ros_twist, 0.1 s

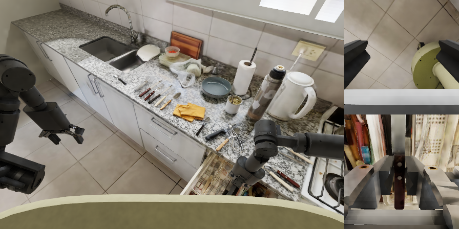R 382 -290 -73, 7 -6 -100, 67 74 1, 14. L 466 411 124, -2 -1 -100, 2 -100 1, 78. Base. Camera 117 -1 688, 66 1 -75, 1 -100 0

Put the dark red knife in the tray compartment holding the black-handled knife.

right_twist: {linear: {x: 0.014, y: 0.015, z: -0.004}, angular: {x: -0.02, y: -0.03, z: 0.05}}
right_gripper: {position: 0.000}
left_twist: {linear: {x: 0.000, y: 0.000, z: 0.000}, angular: {x: 0.00, y: 0.00, z: 0.00}}
left_gripper: {position: 0.078}
cmd_vel: {linear: {x: 0.000, y: 0.000}, angular: {z: 0.00}}
